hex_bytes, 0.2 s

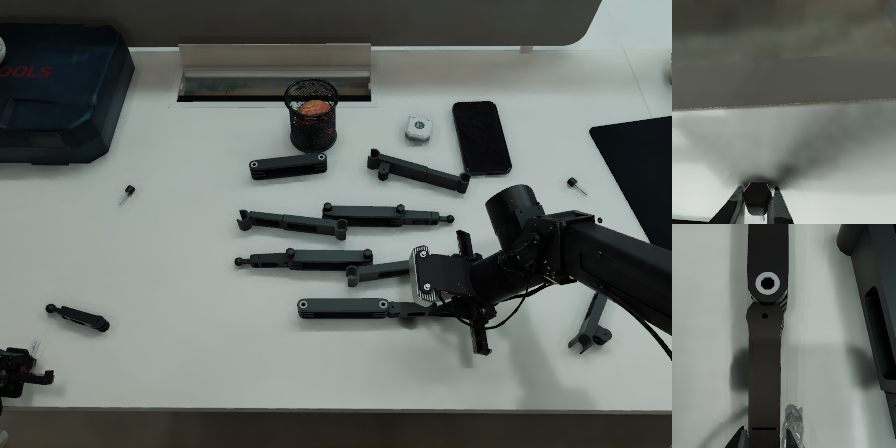R 130 701 286, -58 81 0, 0 0 100, 14. L -441 710 211, 5 92 39, -99 0 12, 12. Camera 724, -1 85 52, 100 1 0

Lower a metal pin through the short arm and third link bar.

7F7806809800800800FFF7BC7FC73880380C7FDFFF
